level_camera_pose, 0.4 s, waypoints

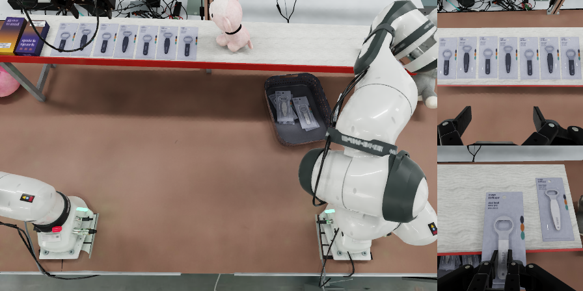R 571 719 628, 7 92 39, 100 -6 -5, 17. L -333 556 627, 1 97 24, 100 0 -2, 88. Camera 1075, 2 92 40, 100 -2 0
R643680407507592539600494495017 L417639407501597524600500498088

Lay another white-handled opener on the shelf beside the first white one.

R650682418501592540600500498000 L417639407501597524600500498089
